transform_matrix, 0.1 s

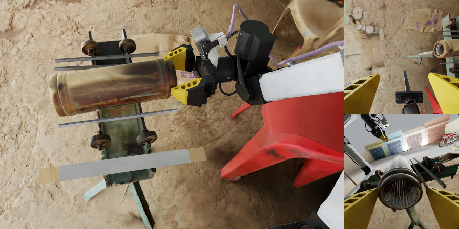R 367 -66 856, -2 100 -4, 97 1 -25, 94. L 276 352 1009, 44 0 -90, 1 -100 0, 94. Camera 54 40 1272, 46 -19 -87, -19 -98 11
right matrix: 0.249 0.968 -0.018 0.367 0.047 0.006 0.999 -0.066 0.967 -0.250 -0.044 0.856; gripper: 0.094
left matrix: 0.897 0.006 0.443 0.276 0.007 -1.000 -0.001 0.352 0.443 0.004 -0.897 1.009; gripper: 0.094

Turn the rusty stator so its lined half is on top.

right matrix: 0.250 0.967 -0.037 0.367 0.052 0.025 0.998 -0.056 0.967 -0.252 -0.044 0.855
